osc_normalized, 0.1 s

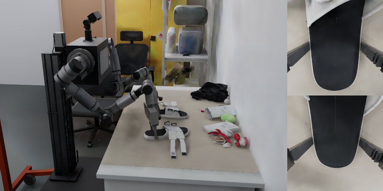R 413 -188 24, 12 5 -99, 33 -94 -1, 84. L 424 134 20, 30 1 -95, 5 -100 0, 86. Camera 523 -1773 840, -10 93 -34, 99 11 0

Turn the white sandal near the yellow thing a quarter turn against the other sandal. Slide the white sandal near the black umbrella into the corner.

[-0.011, 0.007, -0.003, 0.000, 0.001, 0.112, -0.50, 0.000, 0.000, 0.000, 0.000, 0.000, 0.000, -0.60]
